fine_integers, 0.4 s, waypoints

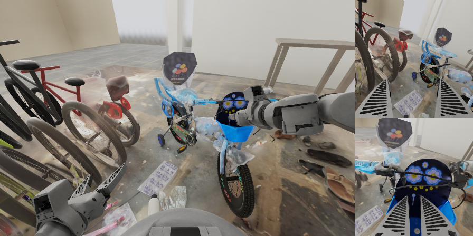R 586 -240 645, 83 2 -55, 11 -99 13, 27. L 345 263 569, 95 1 -33, 12 -94 32, 119. Base. Camera 40 25 997, 83 0 -56, -1 -100 0
58599,-23957,64506,26999,2451,14509,2669,34508,26342,56857,23767,4225,16987,11895,0,0,0

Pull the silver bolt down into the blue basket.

59069,-23797,63932,27067,2206,14402,2605,34502,26339,56862,23764,4223,16989,11895,-2,-2,-4
